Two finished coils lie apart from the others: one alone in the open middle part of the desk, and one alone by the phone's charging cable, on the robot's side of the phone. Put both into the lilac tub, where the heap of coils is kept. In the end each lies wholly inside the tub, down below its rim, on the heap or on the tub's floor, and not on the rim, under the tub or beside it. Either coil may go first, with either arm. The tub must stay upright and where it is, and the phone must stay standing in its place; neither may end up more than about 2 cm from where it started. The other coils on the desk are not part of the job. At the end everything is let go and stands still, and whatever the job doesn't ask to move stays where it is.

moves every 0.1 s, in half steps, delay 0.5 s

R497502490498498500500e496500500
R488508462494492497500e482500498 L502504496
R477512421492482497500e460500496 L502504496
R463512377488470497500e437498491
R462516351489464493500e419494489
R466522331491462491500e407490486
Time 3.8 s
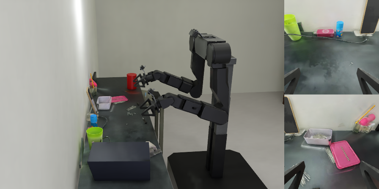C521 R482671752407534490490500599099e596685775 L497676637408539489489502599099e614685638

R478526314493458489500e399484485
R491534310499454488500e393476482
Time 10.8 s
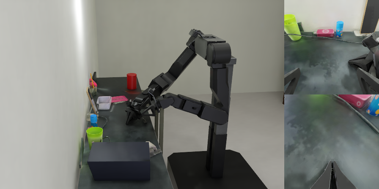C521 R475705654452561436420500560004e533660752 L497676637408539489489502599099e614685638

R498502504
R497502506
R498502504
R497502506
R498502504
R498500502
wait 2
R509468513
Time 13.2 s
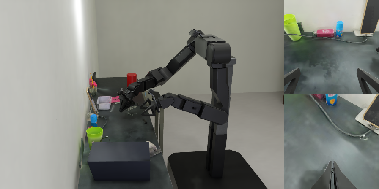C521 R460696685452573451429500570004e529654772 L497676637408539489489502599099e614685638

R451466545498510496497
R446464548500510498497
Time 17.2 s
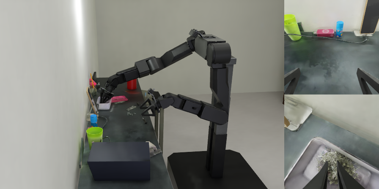C521 R427698724455585472447499584016e516633771 L497676637408539489489502599099e614685638

R521452454486496519500
R532494451491496507500
R533510441491494509500
R521504434488498515500
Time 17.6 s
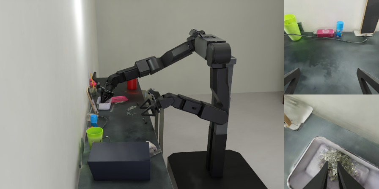C521 R427689724453584472447498585016e517633776 L497676637408539489489502599099e614685638

R528508433489494511500
R531512419489492511500
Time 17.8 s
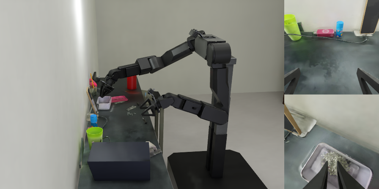C521 R428685722448580470447498585016e518635778 L497676637408539489489502599099e614685638

R525506422488496515500
R528510433489496511500
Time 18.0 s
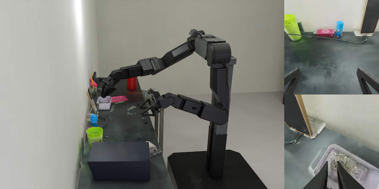C521 R430684717444576467447498585016e520638778 L497676637408539489489502599099e614685638

R532516427489496511500
R528518427489496513500
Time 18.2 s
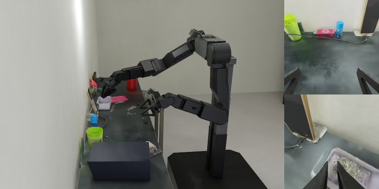C521 R432685712442573464445499584016e520640777 L497676637408539489489502599099e614685638

R530518431489494509500
R522536448493496505500
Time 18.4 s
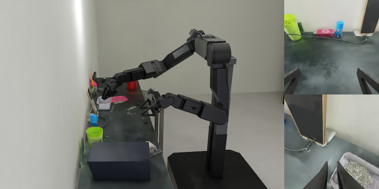C521 R433684704437567460445498584016e522643774 L497676637408539489489502599099e614685638

R512550467
R511564477500500498500
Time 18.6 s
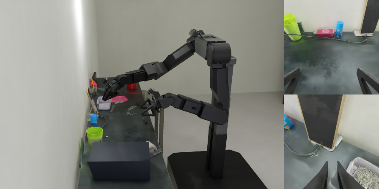C521 R435684698433561457445498583016e523646771 L497676637408539489489502599099e614685638

R513554487
R515550496505500494500
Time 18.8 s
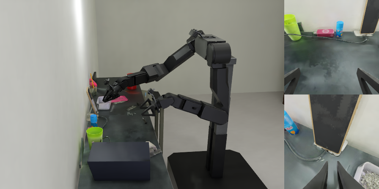C521 R436684692431556453444499583016e524648769 L497676637408539489489502599099e614685638

R508542497
R507542493
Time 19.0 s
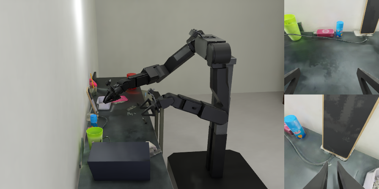C521 R436686688430553452443500582016e524649766 L497676637408539489489502599099e614685638

R509540491
R509536491
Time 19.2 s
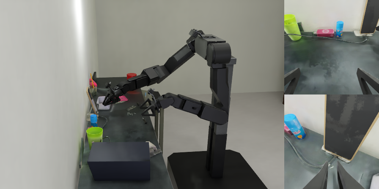C521 R436689688430554453444500583016e524650764 L497676637408539489489502599099e614685638

R507532493
R507532493
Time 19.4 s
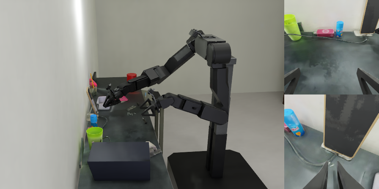C521 R436691688430554453444499583016e524650764 L497676637408539489489502599099e614685638

R509528493
R509524493
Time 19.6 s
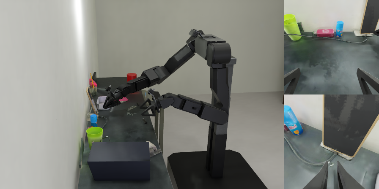C521 R436693688430554453444500583016e524650763 L497676637408539489489502599099e614685638

R507520493
R509520493
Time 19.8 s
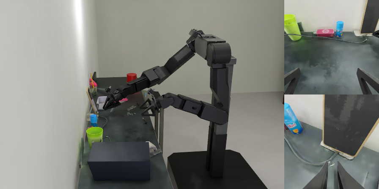C521 R436695688430554453444500583016e524650762 L497676637408539489489502599099e614685638

R509516493
R509514493
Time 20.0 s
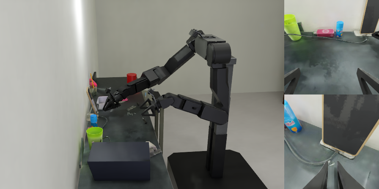C521 R436696688430554453444500583016e524650761 L497676637408539489489502599099e614685638

R509512493
R509512493
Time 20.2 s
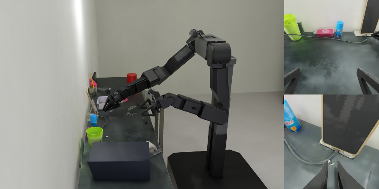C521 R436697688430554453444500583016e524650761 L497676637408539489489502599099e614685638

R507510493
R506510497
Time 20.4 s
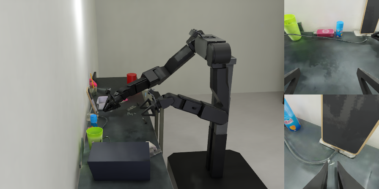C521 R436697688430555453444500583016e524650761 L497676637408539489489502599099e614685638

R504508498
R502506502
R502506500
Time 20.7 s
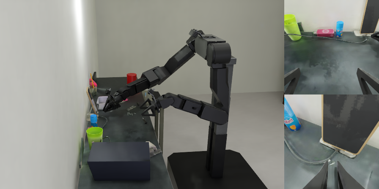C521 R436698687431555453444499583016e524650760 L497676637408539489489502599099e614685638

hold
hold
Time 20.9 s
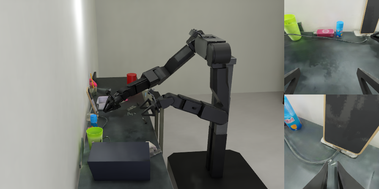C521 R436698687431555453443499582016e524650760 L497676637408539489489502599099e614685638

hold
hold
